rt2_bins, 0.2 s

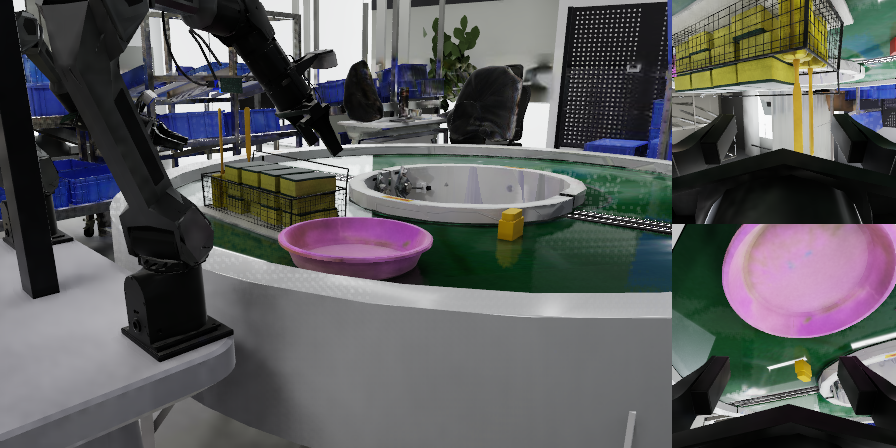R 284 -265 223, 55 -16 -82, 33 94 3, 85. L 331 297 168, 79 -51 -34, 55 84 3, 84. Camera -315 -960 327, 65 72 -25, 74 -67 0

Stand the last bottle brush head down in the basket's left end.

0 128 128 128 128 128 128 0 128 128 128 127 128 128 0
